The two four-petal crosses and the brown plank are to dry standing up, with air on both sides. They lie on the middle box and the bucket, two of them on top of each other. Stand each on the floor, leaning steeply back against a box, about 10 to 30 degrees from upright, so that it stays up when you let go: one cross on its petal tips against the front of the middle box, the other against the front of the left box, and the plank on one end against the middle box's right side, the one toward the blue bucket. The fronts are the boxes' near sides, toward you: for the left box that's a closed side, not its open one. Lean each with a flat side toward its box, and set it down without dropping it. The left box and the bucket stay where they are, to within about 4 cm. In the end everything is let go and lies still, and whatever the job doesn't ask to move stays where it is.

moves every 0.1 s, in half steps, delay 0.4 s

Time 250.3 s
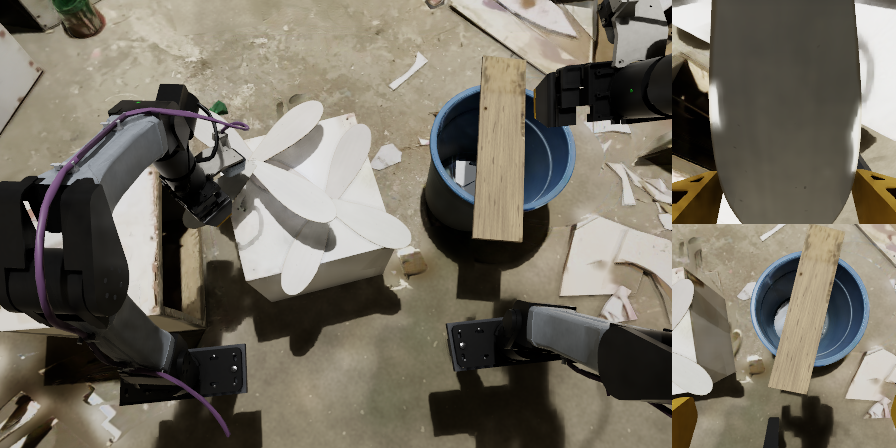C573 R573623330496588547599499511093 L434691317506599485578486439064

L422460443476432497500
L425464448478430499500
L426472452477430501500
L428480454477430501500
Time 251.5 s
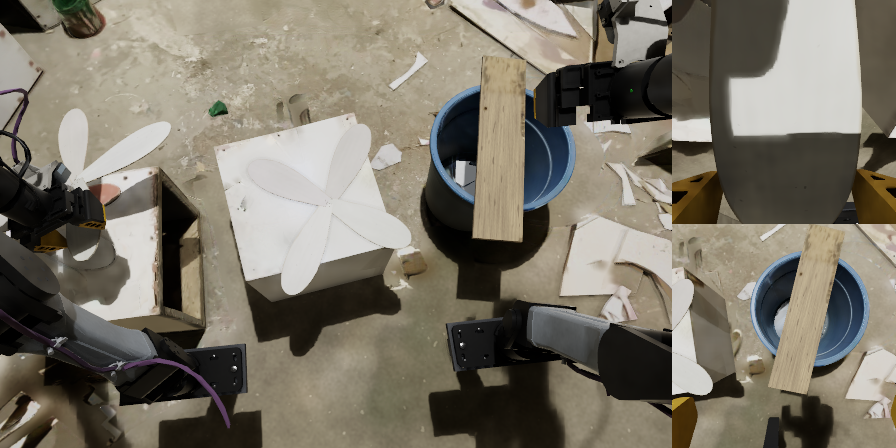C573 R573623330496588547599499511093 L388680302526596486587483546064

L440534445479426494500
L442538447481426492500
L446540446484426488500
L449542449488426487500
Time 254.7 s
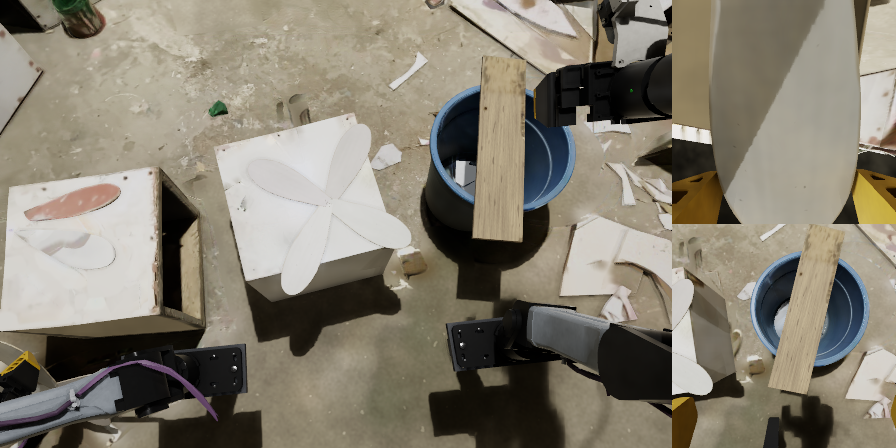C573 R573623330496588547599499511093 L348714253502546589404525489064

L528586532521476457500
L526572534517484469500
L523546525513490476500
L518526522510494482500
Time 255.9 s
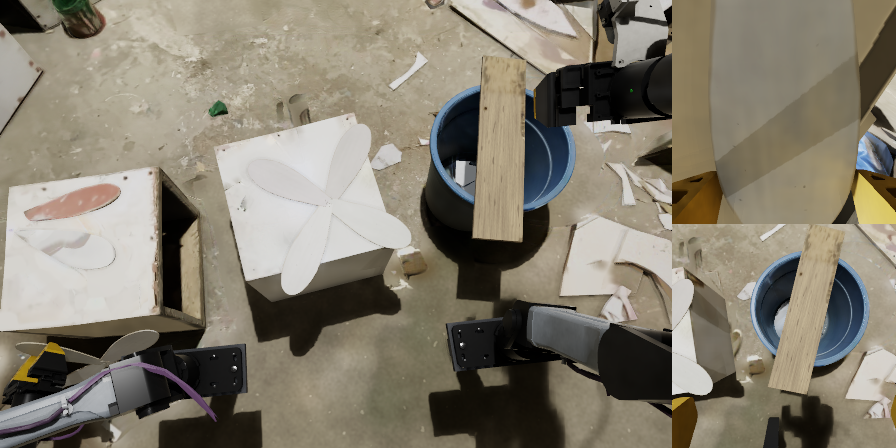C573 R573623330496588547599499511093 L349733257489533594422556472064

hold
L498502500
L496508499
L496510499
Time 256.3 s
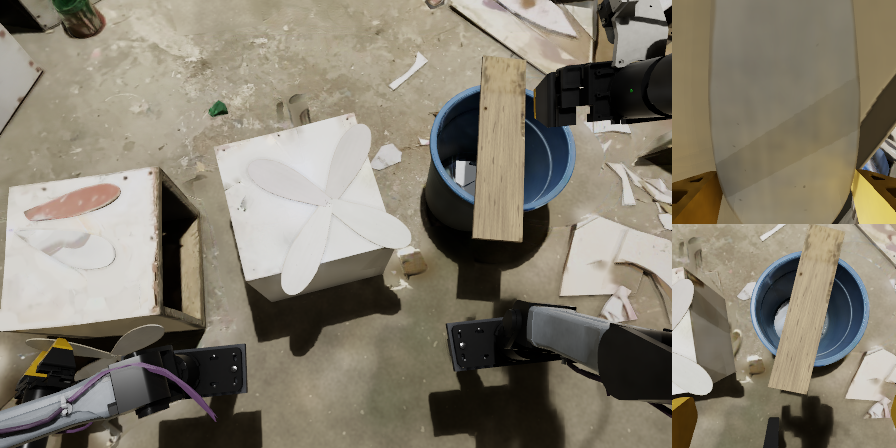C573 R573623330496588547599499511093 L353735259491531595426561473064

L495512497
L493512496
L491510496
L491512496
L491516496
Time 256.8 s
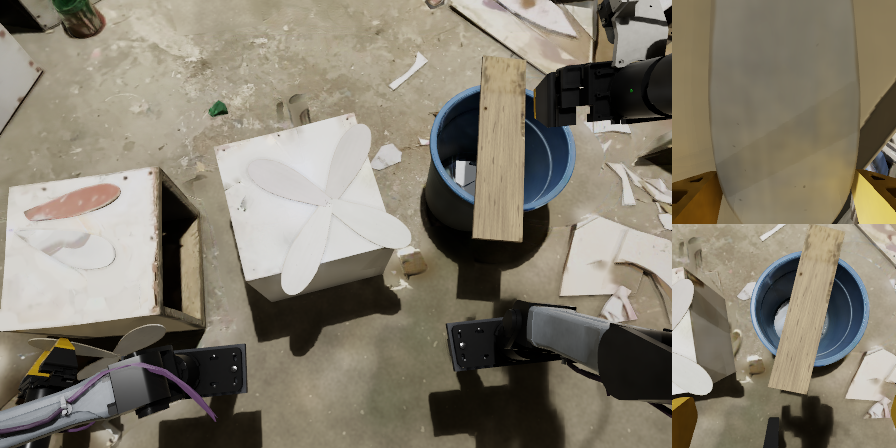C573 R573623330496588547599499511093 L353737259491530595426562473064

L493516496
L500500500500500500500
L500500500500500500500
hold
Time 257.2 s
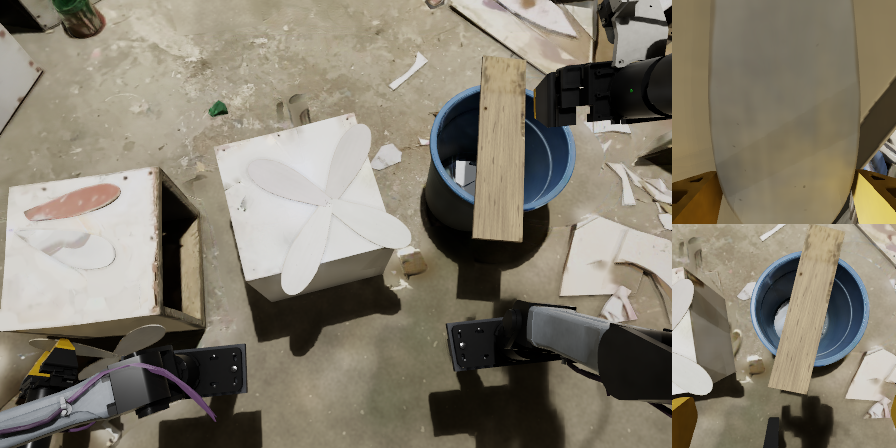C573 R573623330496588547599499511093 L352737259491530595427563473064

hold
L500502500500500500526
L500500500500500500526
L500502500500500500515
hold
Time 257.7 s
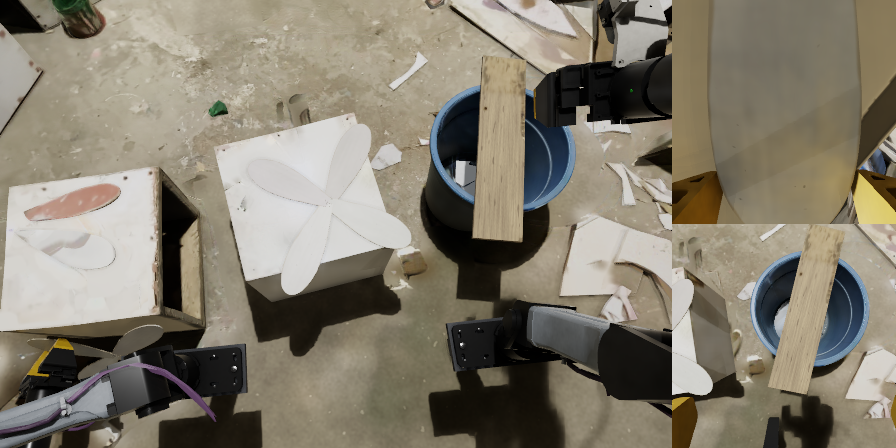C573 R573623330496588547599499511093 L352737259490529595427564473064

hold
hold
hold
hold
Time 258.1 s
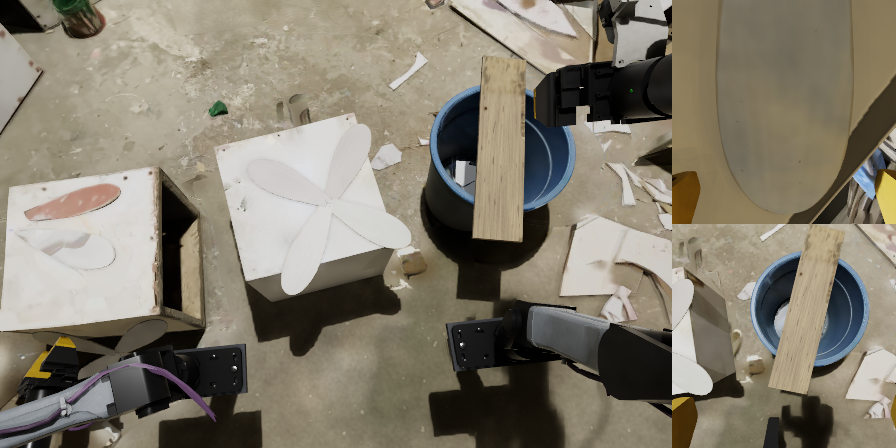C573 R573623330496588547599499511093 L352737259490528595427564473088

L500498492
L501496484
L501494476
L502492472498502502500
L504486460495504505500
L511482455495506505500
L525460456490522520500
L539440461487538534500
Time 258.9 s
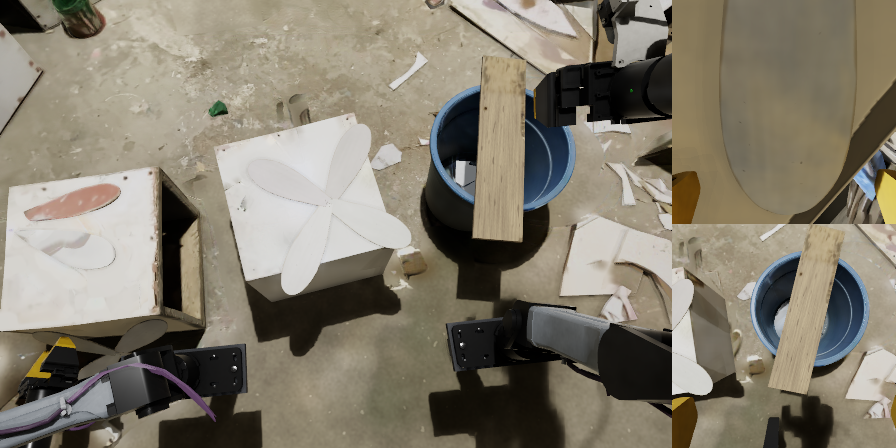C573 R573623330496588547599499511093 L352737257490527596428564474088

L549422480486552548500
L547404489486560558500
L547394498488564565500
L556398506490568565500
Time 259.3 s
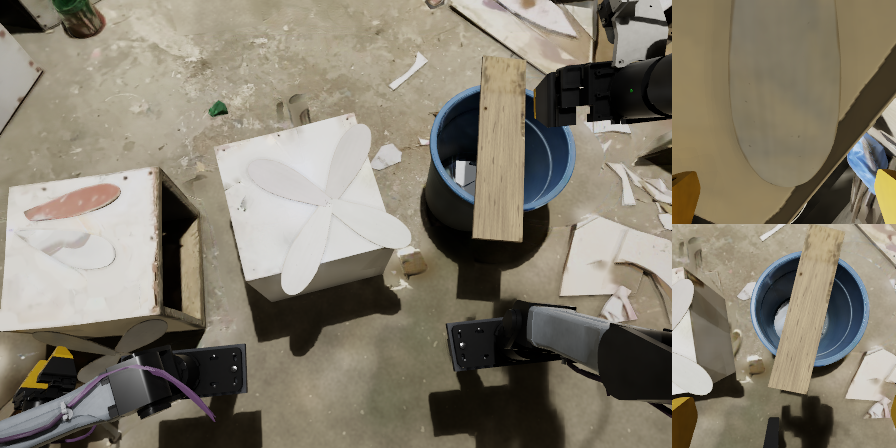C573 R573623330496588547599499511093 L354734253493528596424560477088

L564408515495572562500
L569414521500574561500
L571416521504574560500
L571418521506574558500
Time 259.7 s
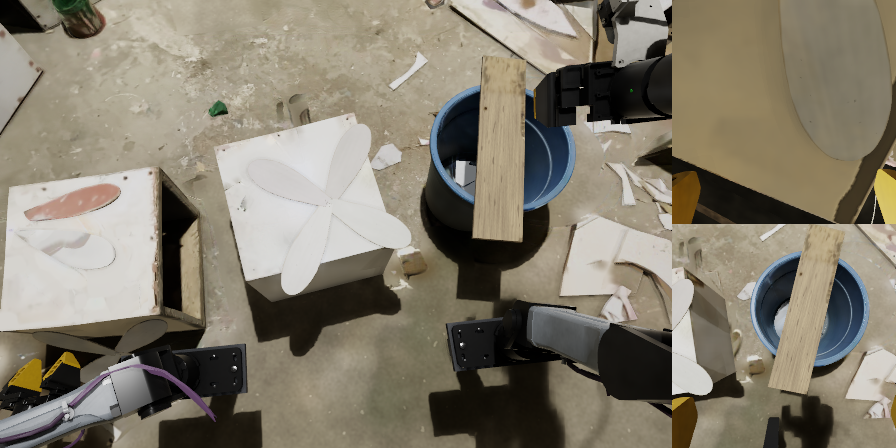C573 R573623330496588547599499511093 L359723253508533594407536495088

L571422521510576559500
L571426523512576558500
L571432523517576555500
L571436523520576553500
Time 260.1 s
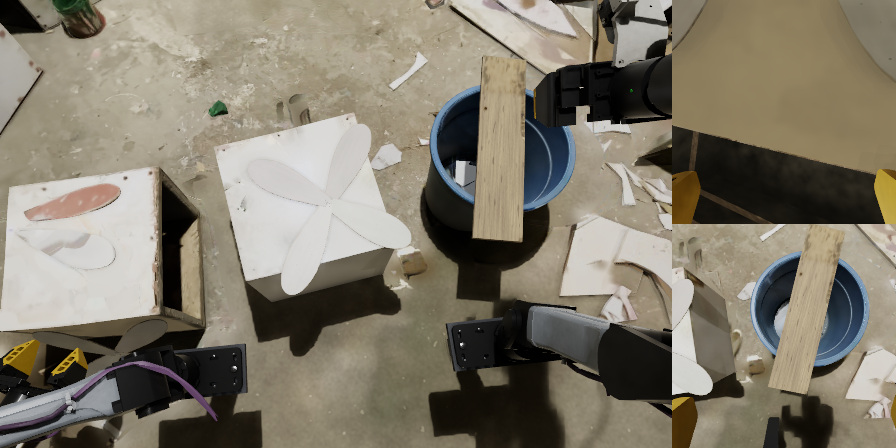C573 R573623330496588547599499511093 L369711259530537588405506530088

L570442525522578550500
L570446527525578548500
L567454530527578545500
L567460530530578543500
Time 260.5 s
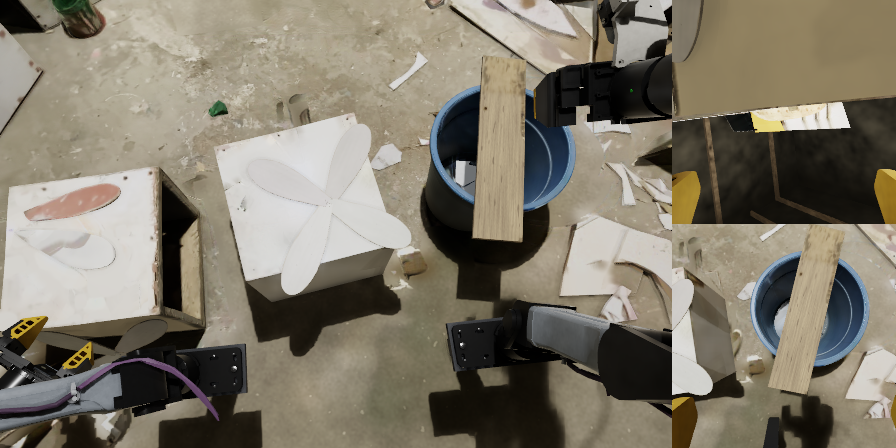C573 R573623330496588547599499511093 L376705265547539579419483556088

L565466532531578539500
L564470534533578538500
L562474533533578536500
L561478533536578532500
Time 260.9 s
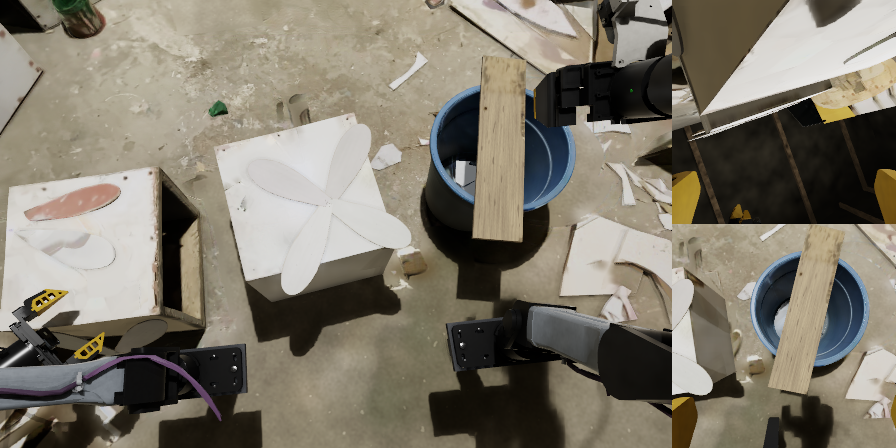C573 R573623330496588547599499511093 L386700274565541564449461577088

L540480514525556526500
L519482498517534518500
L503480484509518514500
L498482481508512512500
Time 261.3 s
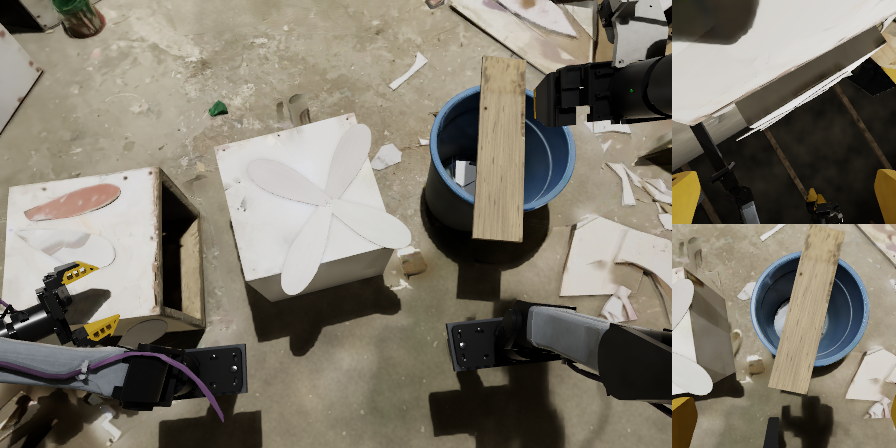C573 R573623330496588547599499511093 L397699284580543541490442581088

L498482481506512511500
L498482481504510509500
L499482485503508507500
L500486488
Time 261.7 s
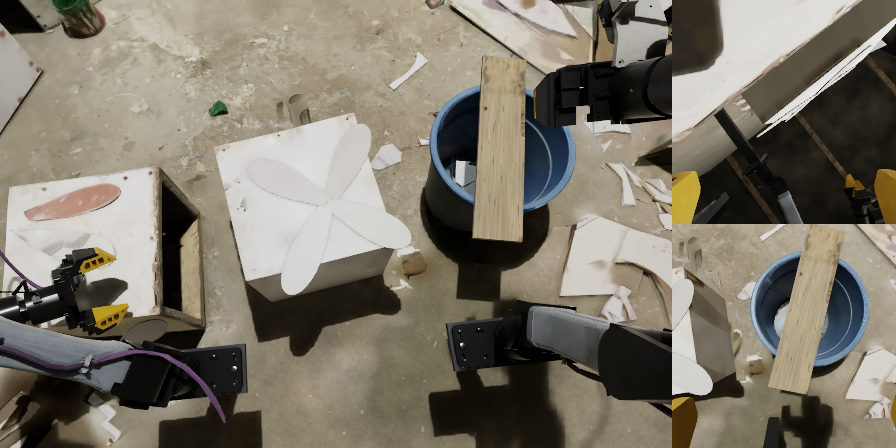C573 R573623330496588547599499511093 L398699285582544537497439579088

L504492493
L503496496
hold
hold
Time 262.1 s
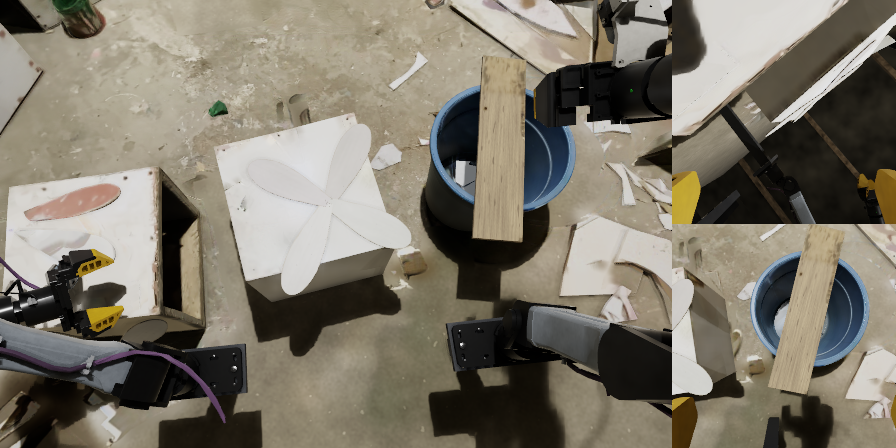C573 R573623330496588547599499511093 L398697284581547535503437577088

L516502520509520506500
L535506536520542512500
L549506549527560516500
L554508556533568517500
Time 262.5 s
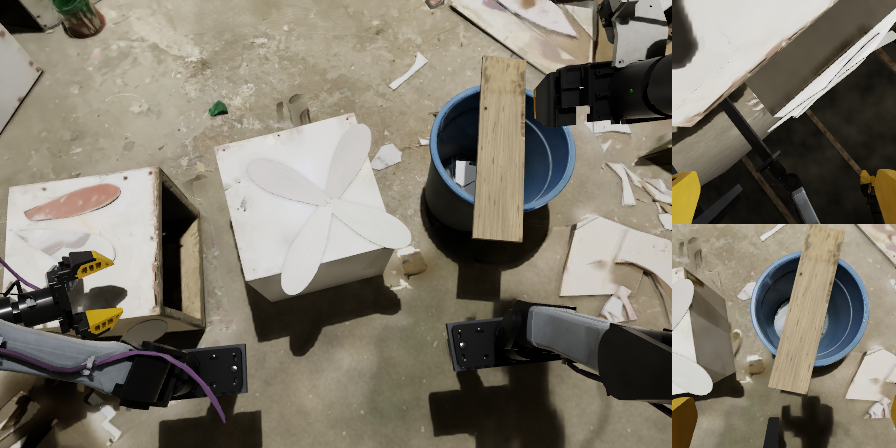C573 R573623330496588547599499511093 L398696283582546534504437578088

L546510554537568518500
L536510552541568519500
L534510552541568517500
L536508551542570515500
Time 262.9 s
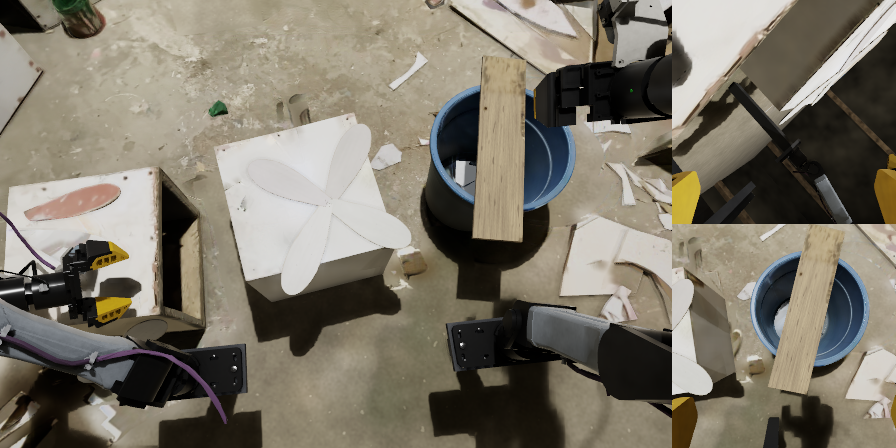C573 R573623330496588547599499511093 L406696289587547516525431568088

L539508549541570511500
L539508549539570508500
L541506547539570508500
L542508545538570506500
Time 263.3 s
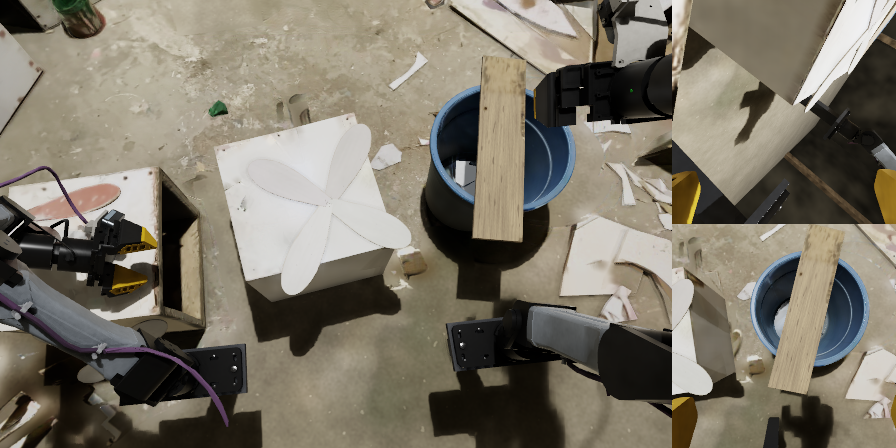C573 R573623330496588547599499511093 L414697296585552493550423540088

L544508542538570506500
L544508544538570506500
L544508546540570506500
L543508548542572507500
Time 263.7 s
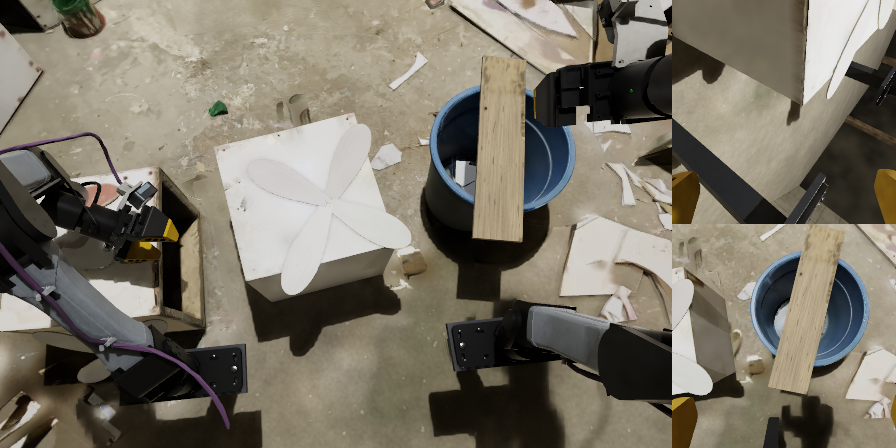C573 R573623330496588547599499511093 L422696303576559474562422503088

L542506552543570507500
L542506556546570505500
L542504562550570506500
L543504568554570507500
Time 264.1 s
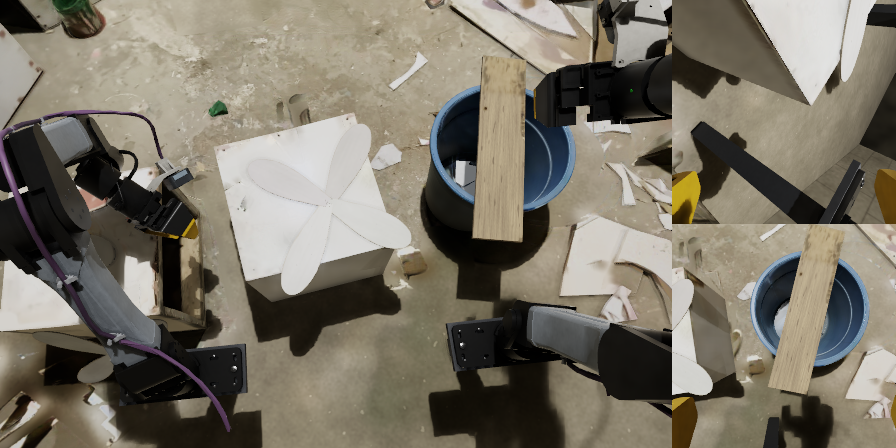C573 R573623330496588547599499511093 L431696308562567459558426467088

L546504575558570508500
L548504584560568506500
L551504590562568507500
L554504593564568507500
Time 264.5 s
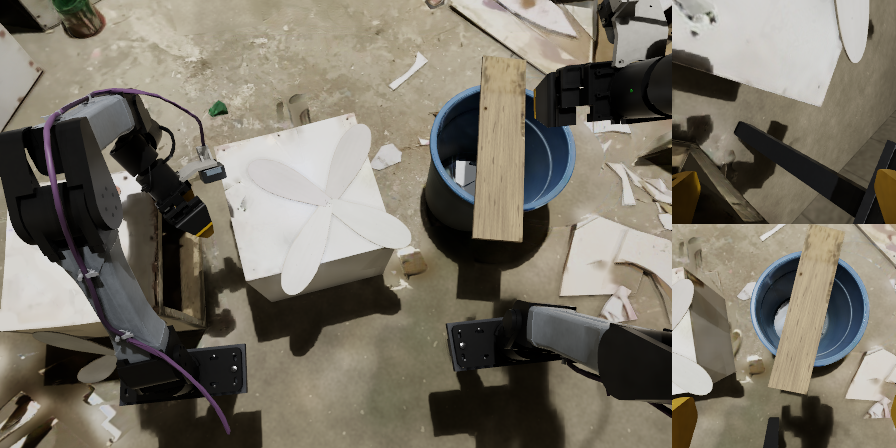C573 R573623330496588547599499511093 L440696312541576450538436434088

L558500596564568505500
L561498601566568506500
L566496606567568504500
L569494608569568504500
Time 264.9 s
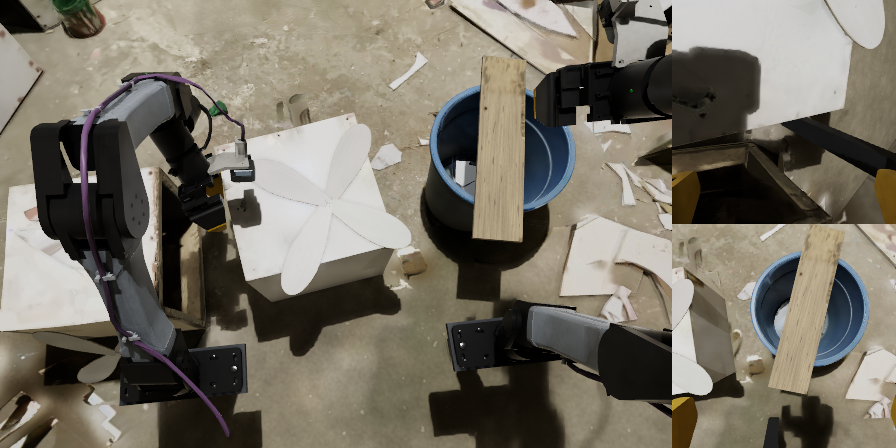C573 R573623330496588547599499511093 L447695317525586455516450415088

L573490609567566504500
L575486610567566504500
L566486604561554502500
L558484596555544501500
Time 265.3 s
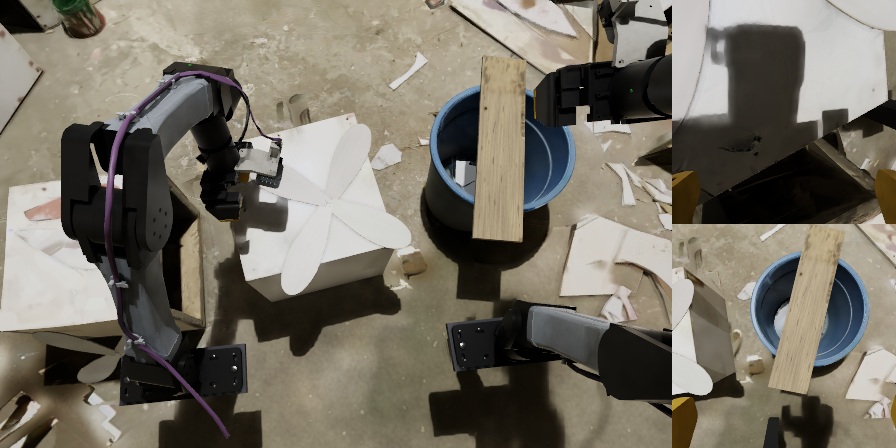C573 R573623330496588547599499511093 L457695324507595470481472406088

L544484583544528497500
L534484572536516495500
L531482566530508492500
L530482561528506492500
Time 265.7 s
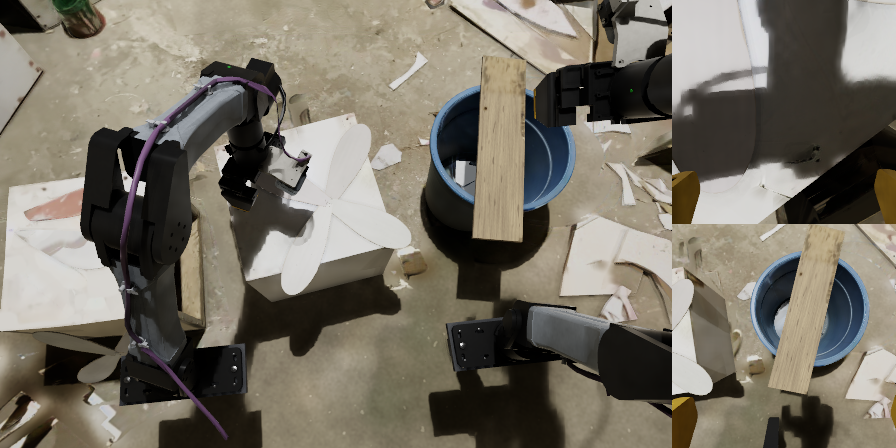C573 R573623330496588547599499511093 L463695330498599484458485411088

L532482560528504492500
L531484558528502492500
L528486551524502493500
L523490537518502493500
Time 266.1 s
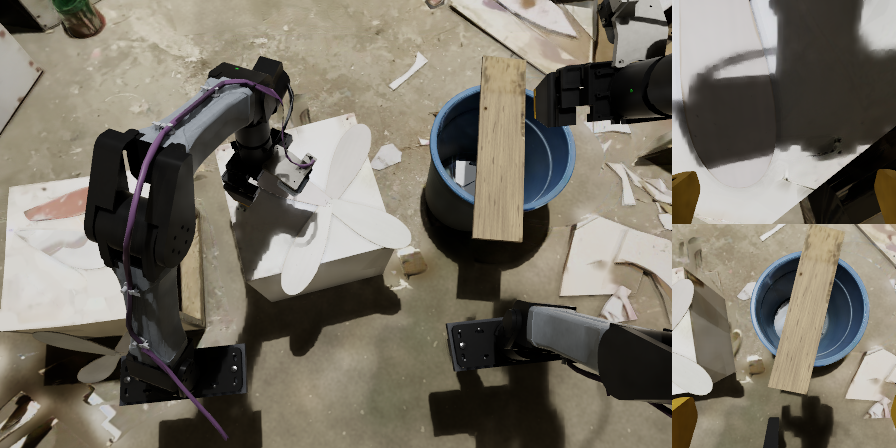C573 R573623330496588547599499511093 L463695332496599488453488413088

L515494526513500497500
L507500514507500497500
L503500505
hold
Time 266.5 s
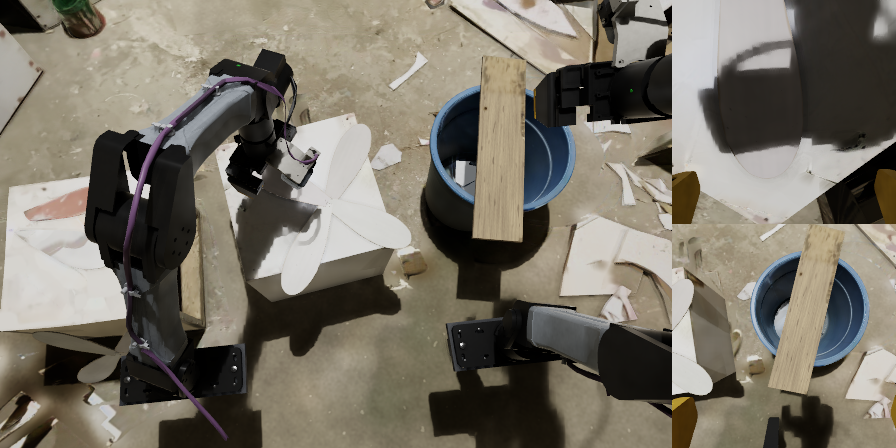C573 R573623330496588547599499511093 L466694337499600497451497413088

hold
L499502496
L499502496
L498502498
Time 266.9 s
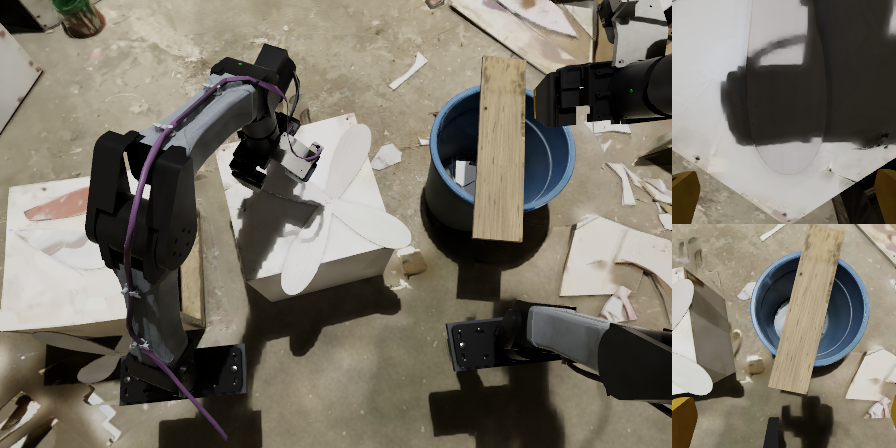C573 R573623330496588547599499511093 L467693339500600501451501413088

L498502498
L499502496
L498502498
L498502498
L498502498
L498502498
L498502498
hold
L498502498
L498522498
L498542500500498500500
L496566499
L496584497
L498586500
L498590502
L496586499493498503500
L495578495493498503500
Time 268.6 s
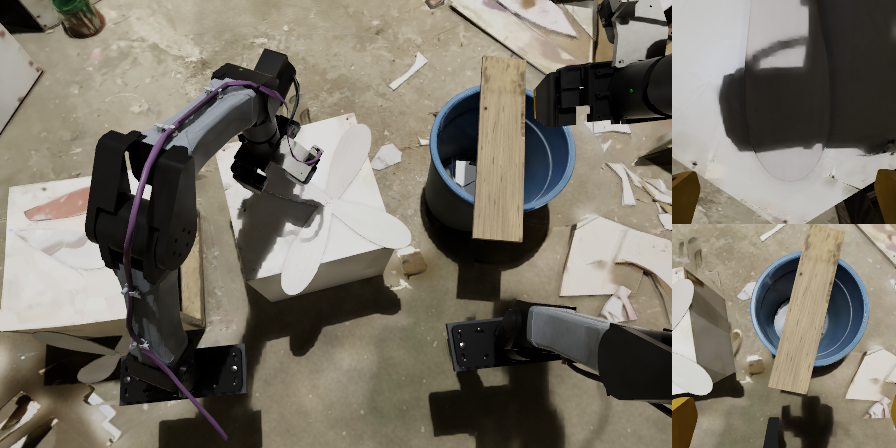C573 R573623330496588547599499511093 L467697339501600502451502413088

L493564492493498503500
L494556491493498503500
L494554489491498502500
L493556486491498504500
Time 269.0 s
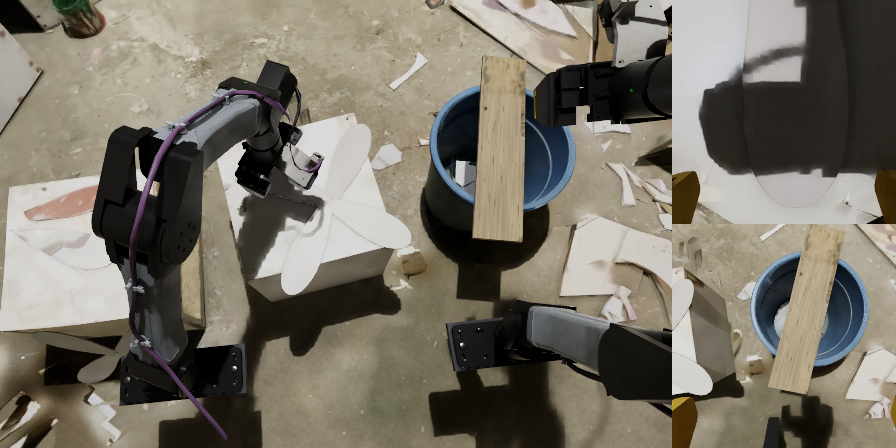C573 R573623330496588547599499511093 L468705340501600504451504413088

L491556484489498504500
L491556484489498504500
L492552482489498504500
L492550482489498504500
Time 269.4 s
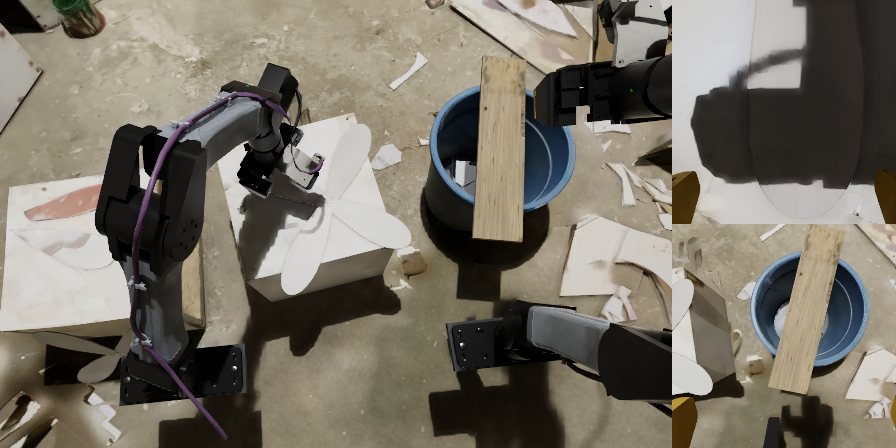C573 R573623330496588547599499511093 L468706341502600505451505413088

L492548482489498504500
L492548482489498504500
L492548482489498504494
L492546482489498504494
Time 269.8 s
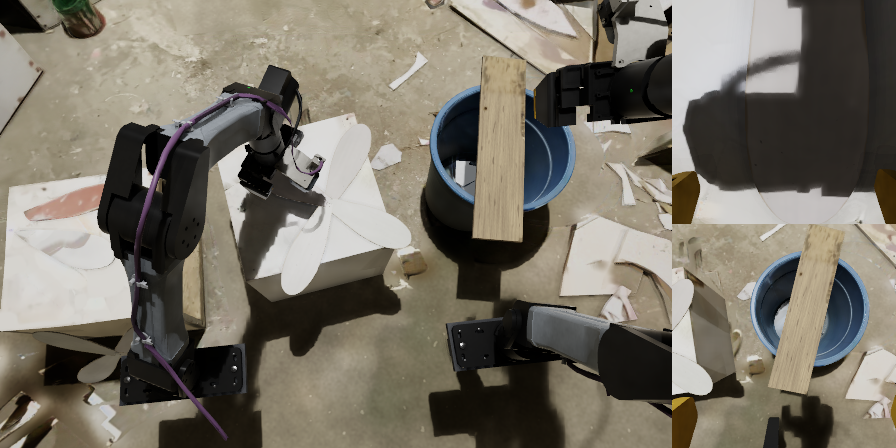C573 R573623330496588547599499511093 L468707341502600505451505413088

L491540484491498504488
L494522491495498503488
L496508497498498502488
L497506495498498502488
L497508495498498500488
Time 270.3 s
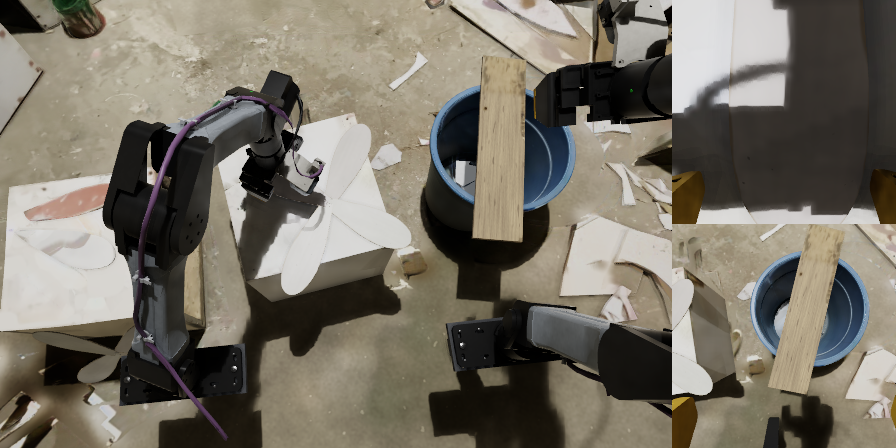C573 R573623330496588547599499511093 L467711339500600501451501413079

L497508495498498500488
L497508495498498500494
L497508495498498502494
L497494495498498502494
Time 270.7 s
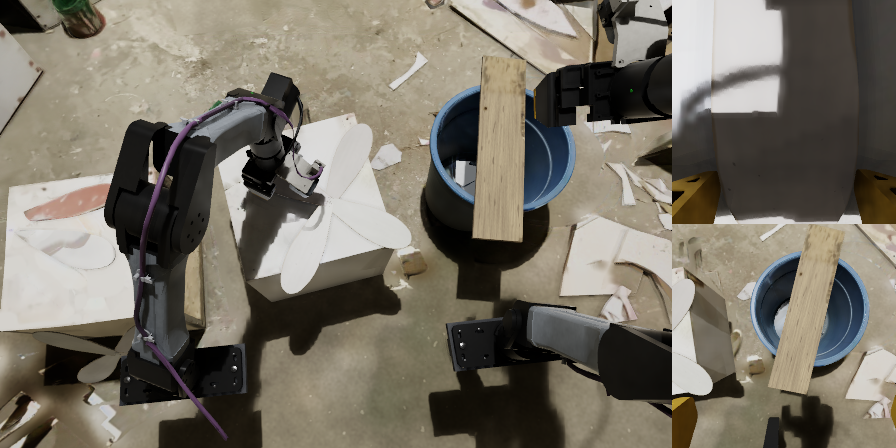C573 R573623330496588547599499511093 L467711339500600501451501413066

L497482495498498500504
L497462495
L497442495
L499432496
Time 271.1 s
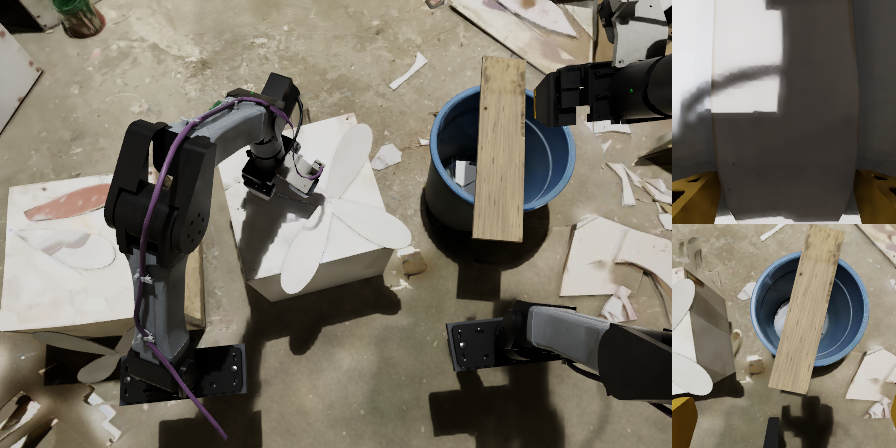C573 R573623330496588547599499511093 L467711339500600501451501413066

L499420496
L498424500
L501430504
L502436509505498497500
L504440511507498497500
L505442513507498497500
L505442515509500498500
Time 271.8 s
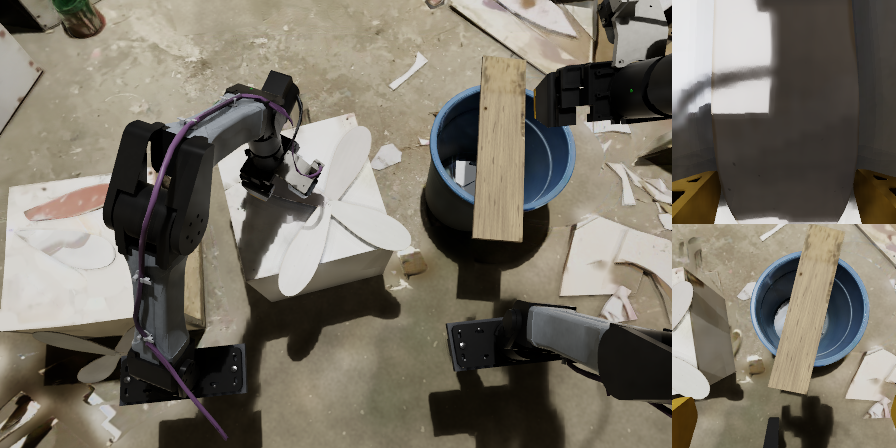C573 R573623330496588547599499511093 L467708337499600497451497413066

L505448515509500496500
L503466507
L500488500
L501504496
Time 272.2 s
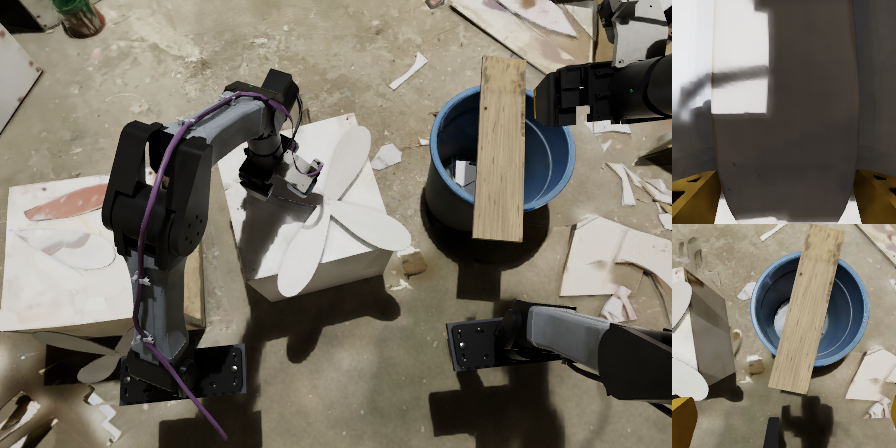C573 R573623330496588547599499511093 L467705338499600498451498413066

L500508498
L502508500
L502508500
L502508500
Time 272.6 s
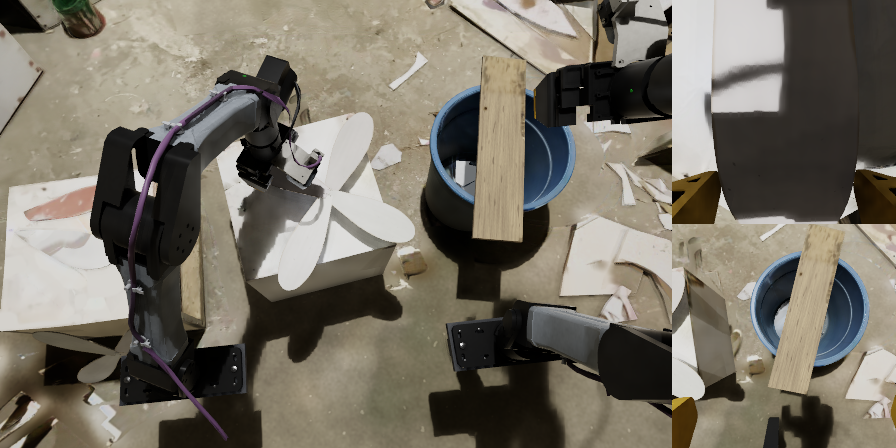C573 R573623330496588547599499511093 L467700339500600501451501413066

L502508500
L502508500
L502508500
L502508500
L500508500
L500506500
L502506500
L502506500
L502506500
L502506500
L502506500
L502504500
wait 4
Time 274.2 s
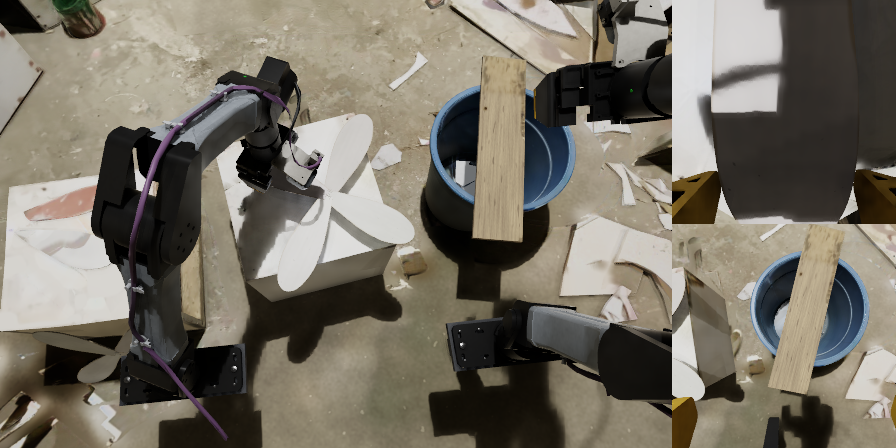C573 R573623330496588547599499511093 L467701339500600501451500413066

hold
L509492486503498505500
L518482473506496509500
L531466449515492517500
L541446433524490523500
L545424422538488524500
L546410426550484523500
L536422424555480522500
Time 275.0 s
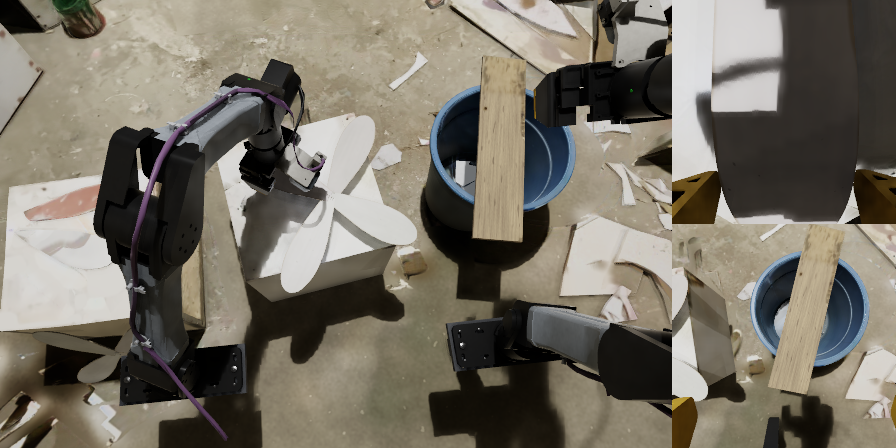C573 R573623330496588547599499511093 L470702335497600500452499412066

L530436426558478518500
L517454430558474516500
L510462435561474513500
L506470444564474507500
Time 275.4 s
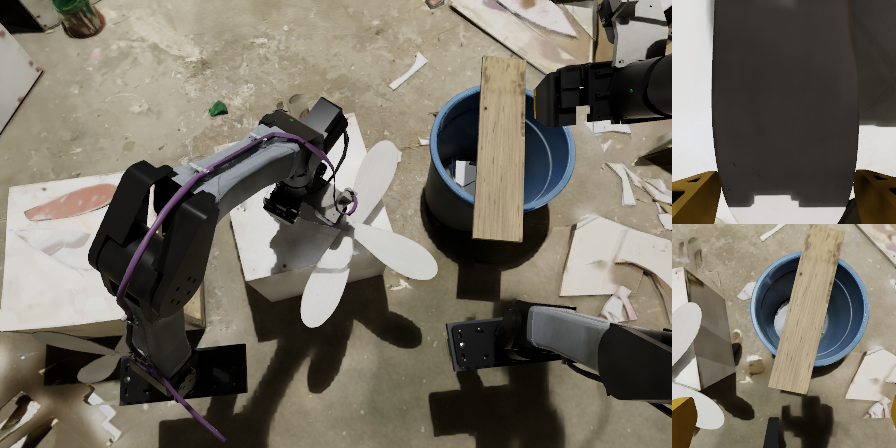C573 R573623330496588547599499511093 L482693316486598516451508413066

L502474449567476504500
L503484456571480501500
L504490460574484497500
L502502462577492494500
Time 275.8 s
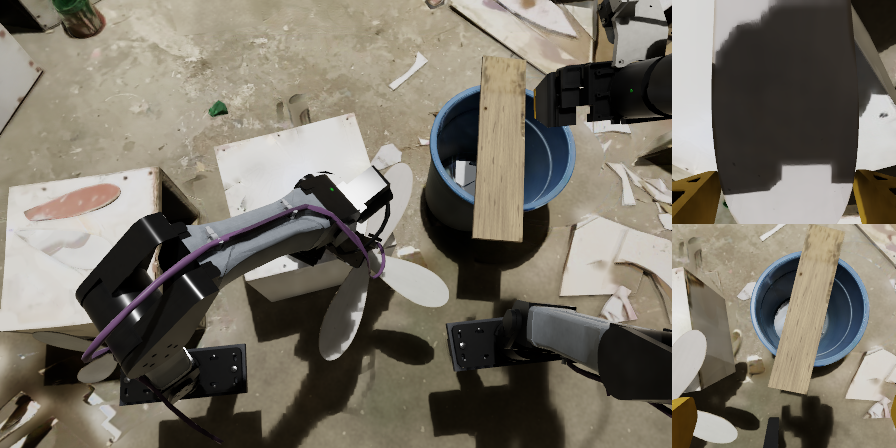C573 R573623330496588547599499511093 L487693301476591535453521414066

L498516463579498492500
L483538464576504499500
L473550464573508503500
L461552473566512506500
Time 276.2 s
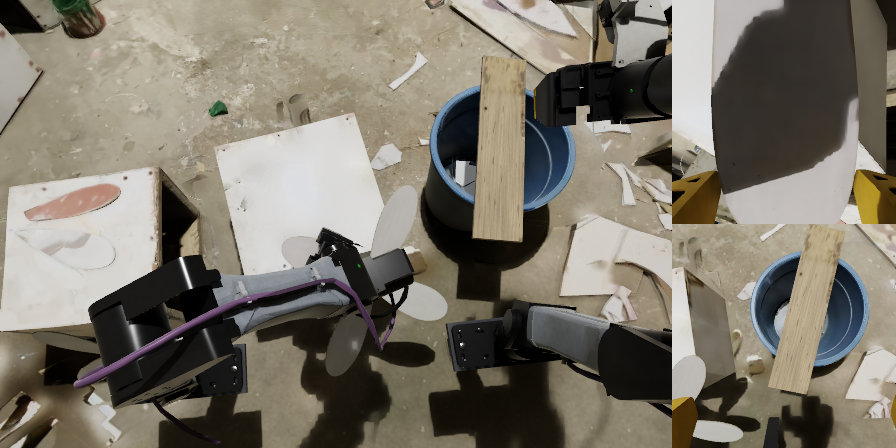C573 R573623330496588547599499511093 L488697288475578557453542422066

L453550480560516508500
L444544492553518511500
L443542500549518512500
L447536511543518511500
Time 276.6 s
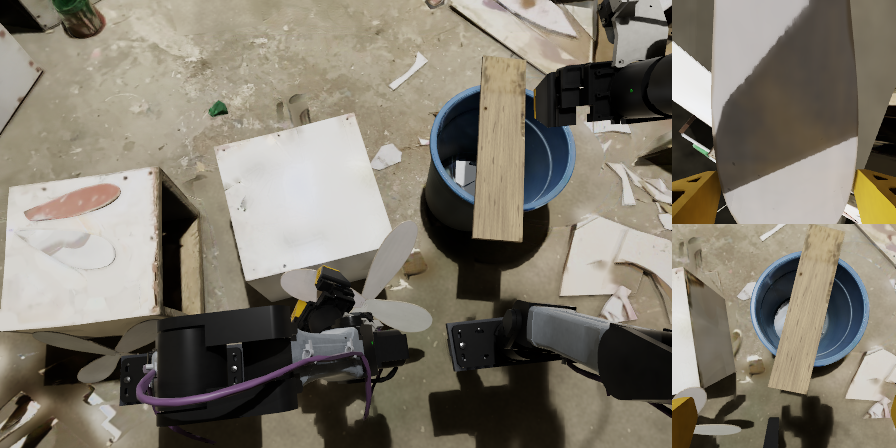C573 R573623330496588547599499511093 L483711278473558576442554438066

L454530517537518510500
L475520523528518502500
L493516523523516499500
L505512526519516496500
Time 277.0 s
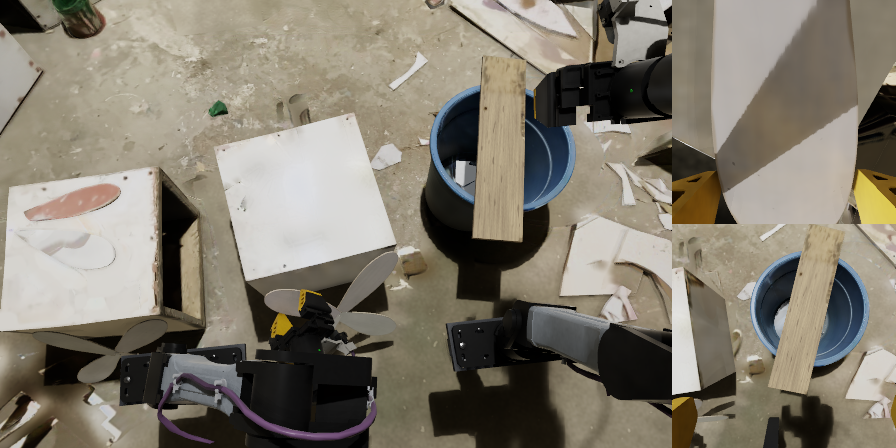C573 R573623330496588547599499511093 L473722276471543585433555450066

L505512526517514497500
L507510526517512497500
L508510528515512499500
L509498524514512503500
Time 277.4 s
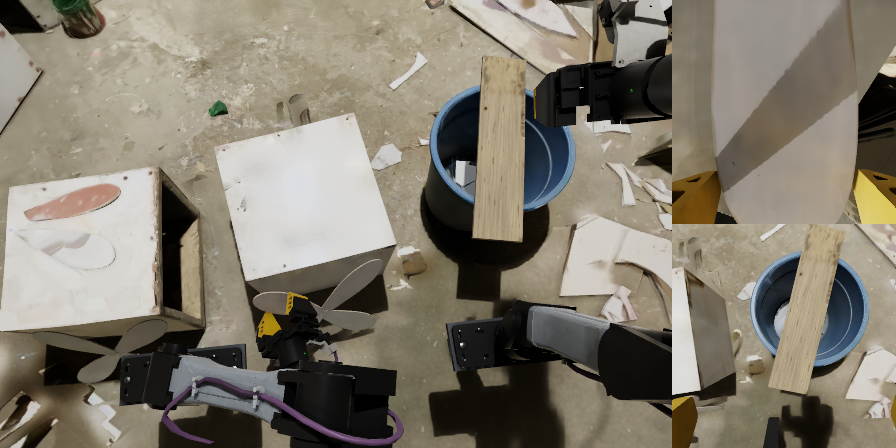C573 R573623330496588547599499511093 L467729277473537589430556455066

L512486519514512503500
L511478517513512505500
L509476516513512505500
L505474515513512507500
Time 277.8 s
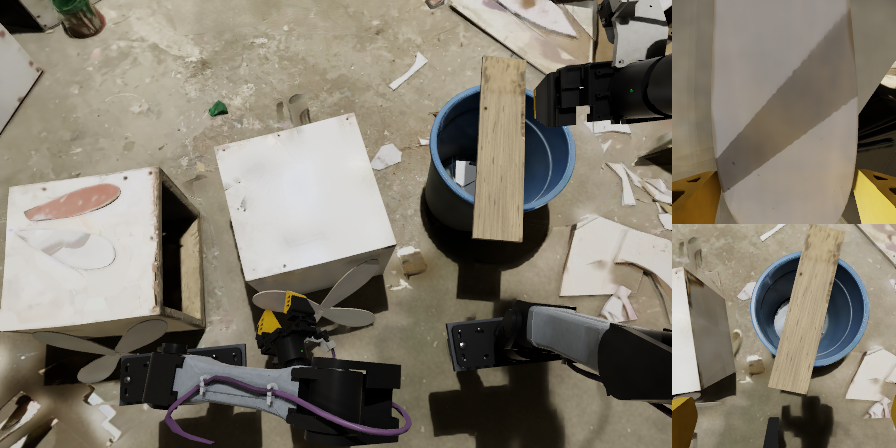C573 R573623330496588547599499511093 L467735279474537589432558456066

L503472515515510507500
L501474513513510507500
L500478510511508506500
L496482507507506508500
